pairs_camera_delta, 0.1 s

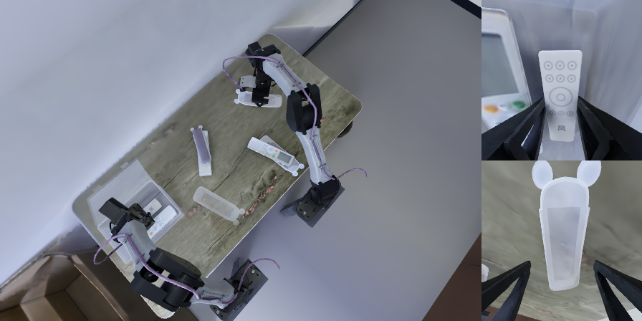R 86 -282 1059, 0 29 96, 14 -95 29, 88. L -380 218 938, -22 13 97, -67 -74 -6, 42. Camera 990, 0 -27 -96

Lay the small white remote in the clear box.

R: position x=+0 y=-1 z=+0 rotation rx=+0.2 ry=-0.1 rz=+0.1 grip=-1 | L: position x=-1 y=-1 z=-2 rotation rx=+0.2 ry=-0.3 rz=+0.0 grip=-13
